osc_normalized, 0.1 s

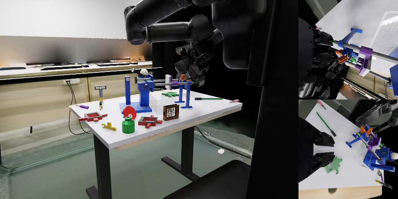R 468 -180 81, -33 50 -80, 93 34 -17, 23. L 297 -105 137, 56 -48 -67, 77 0 64, 29. Camera -407 690 313, 79 -55 -26, -57 -82 0

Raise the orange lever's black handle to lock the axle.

[0.000, 0.000, 0.000, 0.000, 0.000, 0.000, 0.44, 0.010, -0.006, -0.010, 0.000, 0.000, 0.000, 0.27]
